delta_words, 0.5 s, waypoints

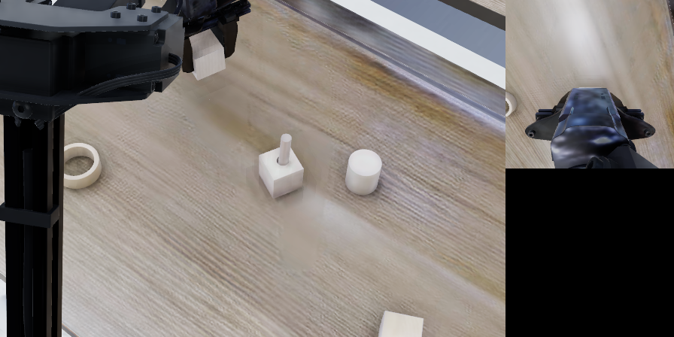R -47 521 506, 1 100 3, 87 -2 49, 29. Camera 584, 0 81 58, 100 0 0

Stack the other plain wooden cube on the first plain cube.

R right 60 up 45 near 96 tipnear 1 cw 16 tipleft 1 close 29
